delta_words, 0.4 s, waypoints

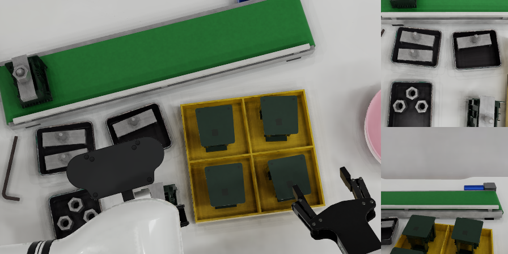R 179 834 122, -30 53 79, 94 0 35, 62. L -52 823 80, -7 98 20, 97 1 26, 19. Camera 950, 0 97 24, 100 0 0

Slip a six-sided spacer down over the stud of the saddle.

R right 0 tipaway 0 L right 5 down 1 away 11 tipaway 0 close 19
